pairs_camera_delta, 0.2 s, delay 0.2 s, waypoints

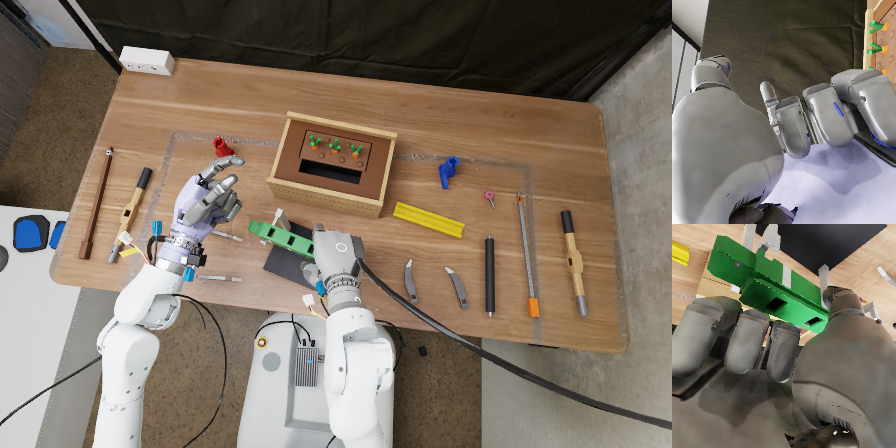R -49 56 705, -25 15 96, -40 88 -25, 27, tips -62 -142 230, -60 -180 231, -30 -142 132, -9 -145 128, 10 -152 121. L -171 -88 598, 89 -32 -33, 3 -67 74, 40, tips -58 148 216, -57 198 218, -24 158 120, -4 160 116, 15 166 107. Camera 882, 0 -27 -96

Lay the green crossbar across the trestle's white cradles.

R: position x=+1 y=+4 z=+12 rotation rx=-0.3 ry=+0.1 rz=+0.0 grip=-27 thumb thumb_x=+0 thumb_y=+0 thumb_z=+0 | L: position x=+0 y=+0 z=+1 grip=+2 thumb thumb_x=+0 thumb_y=+0 thumb_z=+0 index index_x=+0 index_y=-1 index_z=+0
